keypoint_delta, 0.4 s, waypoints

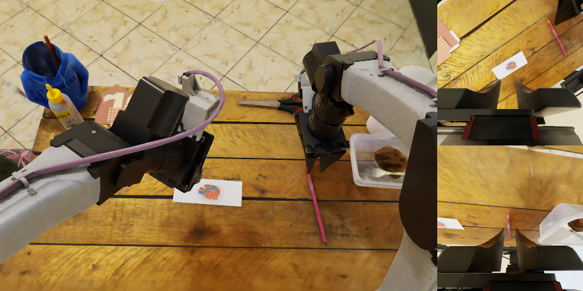R 205 655 304, 0 100 -1, 99 1 11, 25. L -44 579 256, 43 81 41, 82 -15 -56, 35. Camera 698, 1 88 47, 100 -1 0

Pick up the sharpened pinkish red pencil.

R495532501504501500495501497 L500500500496501503504499498
